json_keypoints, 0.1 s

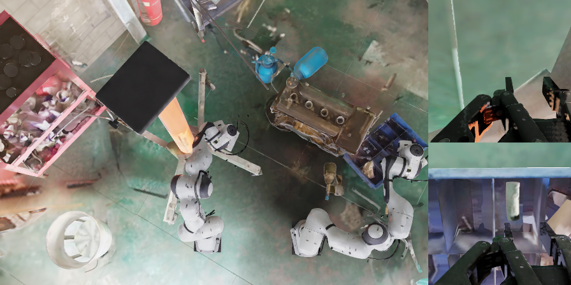R 411 -804 178, -1 0 -100, -65 76 1, 37. L 570 289 84, 5 44 -90, -93 36 12, 40. Camera 1 7 2567, 21 10 -97, 2 -99 -10
{"right": {"points": [412.4, -803.8, 298.3, 429.9, -825.6, 178.1, 392.7, -782.0, 178.5]}, "left": {"points": [563.9, 236.0, 191.2, 542.6, 299.4, 87.2, 597.7, 278.1, 80.0]}}

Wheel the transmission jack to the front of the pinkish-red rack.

{"right": {"points": [412.3, -804.0, 298.3, 429.7, -825.5, 178.1, 392.7, -782.1, 178.5]}, "left": {"points": [552.7, 242.2, 190.3, 528.4, 307.4, 87.9, 584.4, 286.5, 79.2]}}
